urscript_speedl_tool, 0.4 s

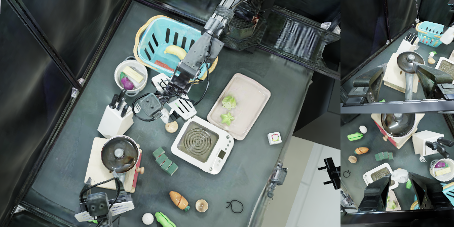R -13 1030 282, -30 91 -29, -61 5 79, 40. L -189 1028 96, -19 37 91, 98 -3 22, 62. Camera 1250, 0 96 27, 100 0 0

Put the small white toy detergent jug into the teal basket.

speedl(in_tool([-0.065, 0.084, -0.036, 0.03, -0.05, -0.13]), a=5) # right
rq_move(255) # right
speedl(in_tool([0.000, 0.000, 0.000, 0.00, 0.00, 0.00]), a=5) # left
rq_move(0) # left
